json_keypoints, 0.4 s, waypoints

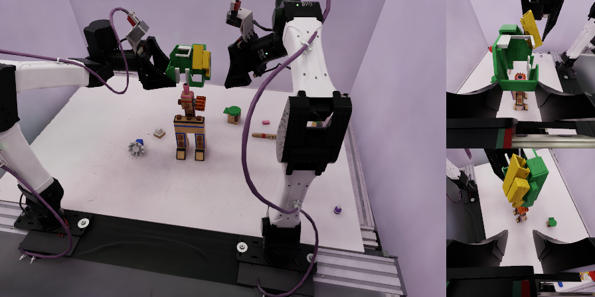R 305 -143 331, 21 83 -51, 97 -25 -2, 60. L 339 24 297, 9 -100 0, -100 -9 2, 67. Camera -346 -219 727, 70 11 -71, 15 -99 0
{"right": {"points": [279.6, -243.6, 392.2, 265.9, -133.3, 331.7, 343.3, -153.6, 330.2]}, "left": {"points": [328.2, 144.0, 297.7, 295.9, 20.4, 298.2, 382.9, 28.6, 296.7]}}

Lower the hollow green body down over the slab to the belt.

{"right": {"points": [279.7, -243.4, 392.3, 265.9, -133.1, 331.8, 343.5, -153.5, 330.3]}, "left": {"points": [334.0, 139.7, 270.6, 305.5, 17.3, 276.1, 380.6, 23.0, 275.6]}}
